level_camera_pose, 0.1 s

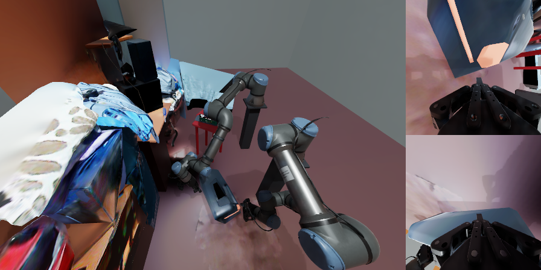R -27 1105 588, 52 84 -13, -16 25 95, 0. L 287 1126 493, -34 70 62, -7 -68 73, 0. Camera 1183, 0 66 75, 100 0 0
R493776397552584487484525595000 L572782373466570562493432573000

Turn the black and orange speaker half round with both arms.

R494777397553584486485525596000 L572782373463568563494430572000
